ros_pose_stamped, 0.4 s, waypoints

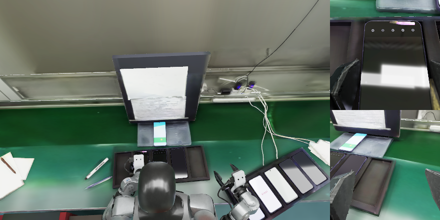R 168 -276 171, 88 39 -26, 39 -92 -7, 80. L 257 120 29, 76 5 -65, 6 -100 0, 79. Camera -113 -19 1086, 56 1 -83, -1 -100 -2
right_pose: {position: {x: 0.1677, y: -0.2757, z: 0.1715}, orientation: {x: -0.781, y: -0.136, z: -0.592, w: 0.146}}
right_gripper: {position: 0.0798}
left_pose: {position: {x: 0.2569, y: 0.1197, z: 0.0292}, orientation: {x: -0.907, y: -0.029, z: -0.419, w: 0.014}}
left_gripper: {position: 0.0793}

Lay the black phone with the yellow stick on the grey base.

left_pose: {position: {x: 0.2569, y: 0.1197, z: 0.0288}, orientation: {x: -0.905, y: -0.025, z: -0.423, w: 0.016}}
left_gripper: {position: 0.0755}
